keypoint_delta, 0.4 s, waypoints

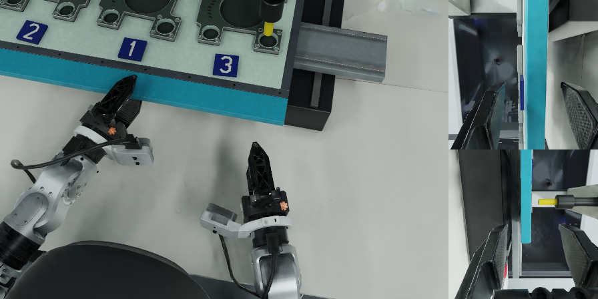R 44 563 232, -14 0 99, -1 -100 0, 45. L -140 569 346, 50 2 86, -1 100 -1, 47. Camera 682, 0 92 40, 100 0 0

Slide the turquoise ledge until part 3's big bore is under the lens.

R492503466508507500508498502 L503498501498458501497544500
